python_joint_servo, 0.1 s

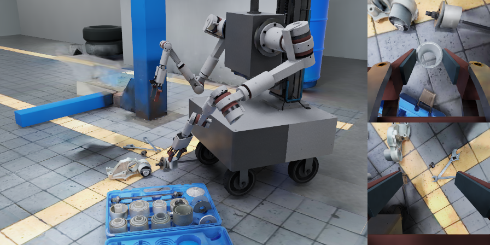R joints 113 -72 -80 -118 21 126 2, 396 -402 360, 28 1 -96, -1 -100 -1, 78. L joints 20 83 37 -91 -37 27 -46, 392 -48 142, 14 -49 -86, -96 -27 0, 42. Camera 935 1620 980, -32 -88 -34, -94 34 0
right.servo_j([1.977, -1.263, -1.404, -2.062, 0.361, 2.205, 0.031])
right.gripper.move(0.078)
left.servo_j([0.341, 1.442, 0.651, -1.582, -0.652, 0.471, -0.800])
left.gripper.move(0.042)

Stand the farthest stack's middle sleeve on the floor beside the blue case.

left.servo_j([0.362, 1.447, 0.658, -1.551, -0.644, 0.452, -0.796])
left.gripper.move(0.031)
